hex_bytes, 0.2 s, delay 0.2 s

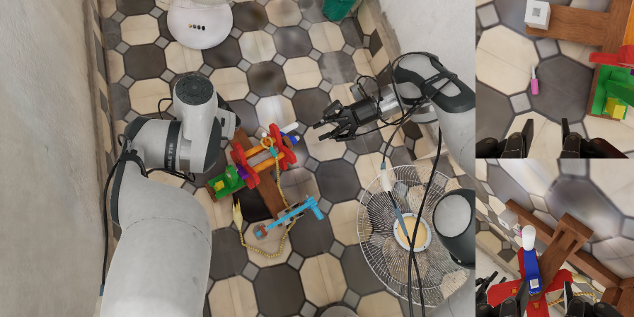R 324 843 356, -81 52 -27, 56 57 -60, 44. L -47 826 293, -2 100 5, 64 5 -77, 35. Camera 1003, 8 95 30, 100 -8 0

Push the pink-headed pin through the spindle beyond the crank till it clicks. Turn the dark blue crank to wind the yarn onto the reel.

8E47358317FB7AD9E88147D274D96C7D88F07D499B
